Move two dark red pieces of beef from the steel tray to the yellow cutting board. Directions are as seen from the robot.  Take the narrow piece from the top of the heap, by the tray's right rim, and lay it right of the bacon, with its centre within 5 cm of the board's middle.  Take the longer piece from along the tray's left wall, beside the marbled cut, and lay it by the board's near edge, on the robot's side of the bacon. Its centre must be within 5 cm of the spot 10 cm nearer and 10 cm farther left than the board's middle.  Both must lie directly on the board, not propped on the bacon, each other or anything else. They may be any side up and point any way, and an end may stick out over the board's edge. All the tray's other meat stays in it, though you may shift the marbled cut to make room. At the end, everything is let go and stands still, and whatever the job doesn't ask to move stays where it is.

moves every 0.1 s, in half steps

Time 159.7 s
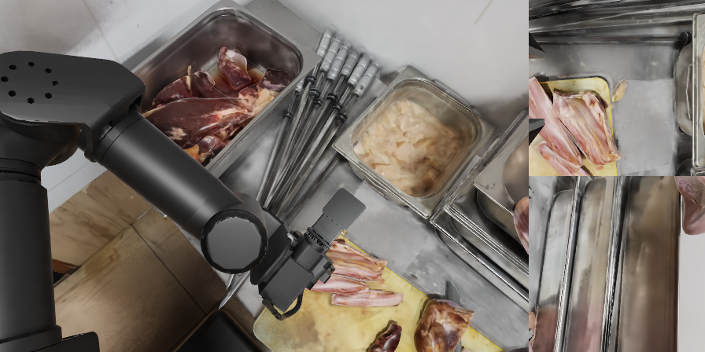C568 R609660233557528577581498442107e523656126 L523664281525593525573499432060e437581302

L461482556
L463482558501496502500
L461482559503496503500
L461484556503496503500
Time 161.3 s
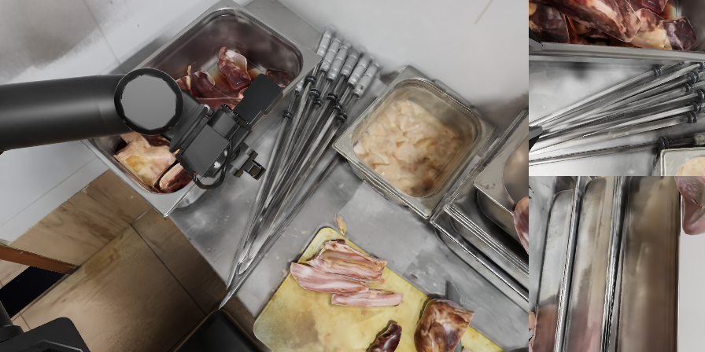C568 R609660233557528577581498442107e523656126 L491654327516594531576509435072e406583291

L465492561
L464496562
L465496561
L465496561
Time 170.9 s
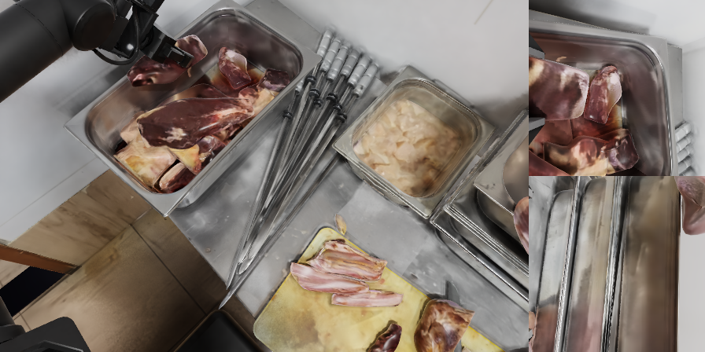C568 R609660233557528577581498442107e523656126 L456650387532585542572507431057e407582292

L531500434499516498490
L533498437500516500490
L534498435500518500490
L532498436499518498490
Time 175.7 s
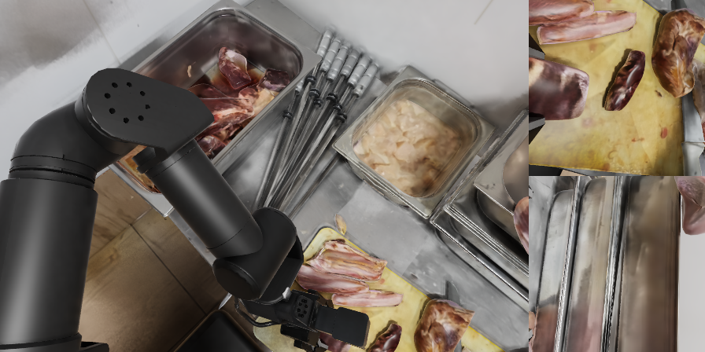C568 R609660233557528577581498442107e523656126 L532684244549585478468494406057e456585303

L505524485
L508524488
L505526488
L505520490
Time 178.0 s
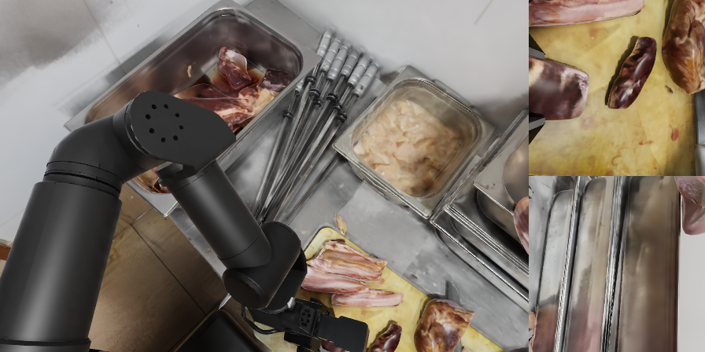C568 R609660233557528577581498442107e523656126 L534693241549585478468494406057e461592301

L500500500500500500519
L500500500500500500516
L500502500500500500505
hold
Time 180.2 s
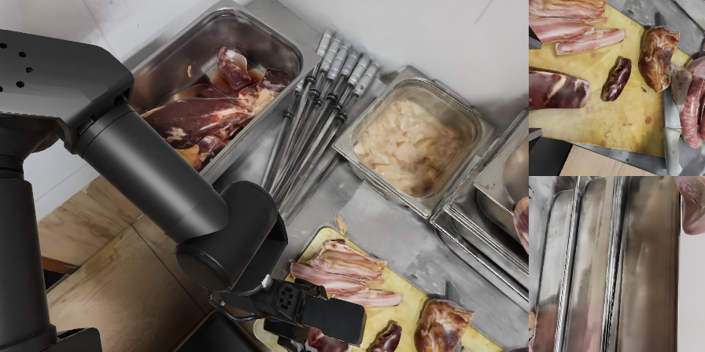C568 R609660233557528577581498442107e523656126 L525661247549585478467494406075e439572301

hold
hold
hold
hold
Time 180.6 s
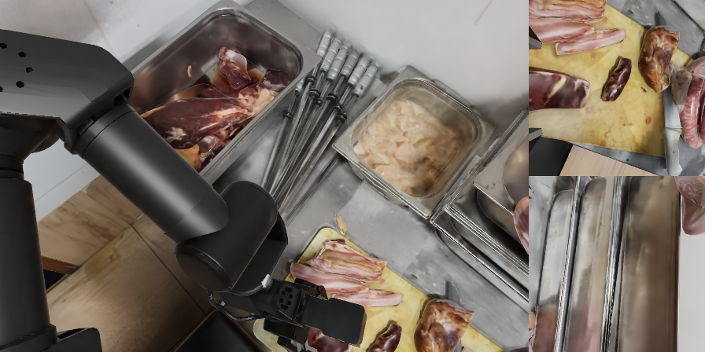C568 R609660233557528577581498442107e523656126 L525661247549585478467494406075e439572301

hold
hold
hold
hold
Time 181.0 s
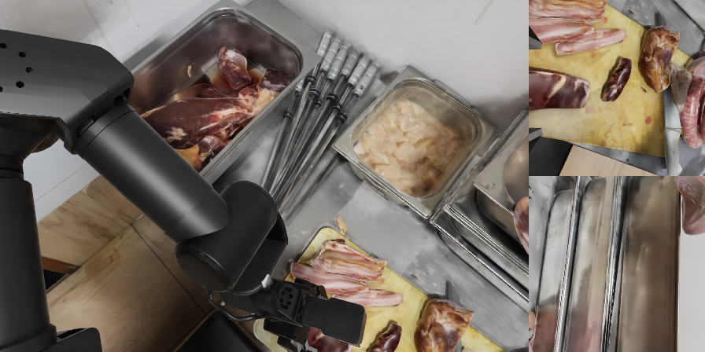C568 R609660233557528577581498442107e523656126 L525661247549585478467494406075e439572301

done
